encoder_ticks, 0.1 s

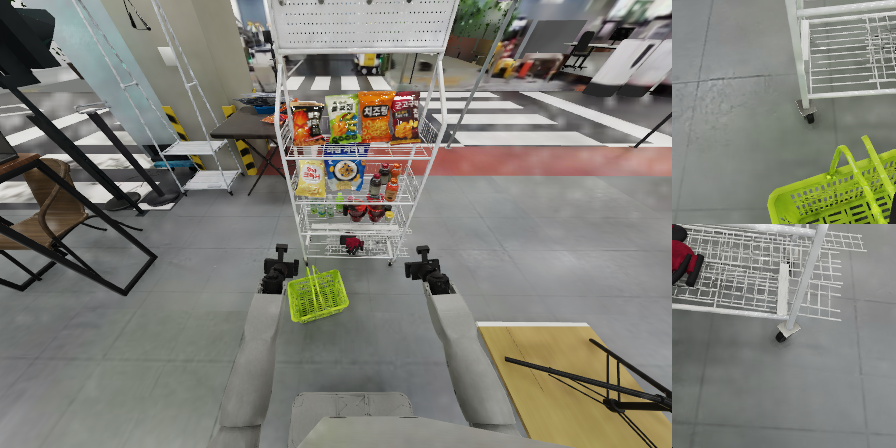R joints 5 -9 -1 96 1 -40 1, 604 -298 -281, 78 -9 -62, 1 -99 16, 89. L joints -5 8 0 -98 0 41 -1, 606 291 -263, 80 9 -59, 1 -99 -15, 89. Torso joints -450. Base. Camera 159 61 451, 68 0 -73, 0 -100 0
2103,1946,2041,3145,2057,1592,2058,89,1993,2141,2052,928,2049,2509,2039,89,-450,0,0,2048

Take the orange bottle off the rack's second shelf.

2103,1946,2041,3145,2057,1592,2058,89,1993,2141,2052,928,2049,2509,2039,89,-450,10,-1,2049
